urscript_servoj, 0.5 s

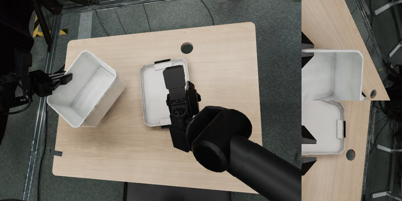R joints -3 -45 52 -121 -62 23 -55, 330 -112 152, 66 10 -74, 15 -99 0, 22. L joints 16 56 -8 -109 39 35 -18, 376 309 153, 49 -42 -77, -56 -82 9, 7. Camera 150 -199 811, 20 27 -94, 6 -96 -26
servoj([-0.0552, -0.7769, 0.9126, -2.1082, -1.0853, 0.3963, -0.9632]) # right
rq_move(201) # right
servoj([0.2711, 0.9848, -0.1380, -1.8978, 0.6763, 0.6139, -0.3137]) # left
rq_move(238) # left

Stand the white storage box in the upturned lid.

servoj([0.0165, -1.0322, 0.8016, -2.2410, -1.2095, 0.3308, -0.8890]) # right
rq_move(199) # right
servoj([0.3100, 0.7987, -0.0663, -2.1788, 0.8224, 0.8953, 0.0862]) # left
rq_move(255) # left
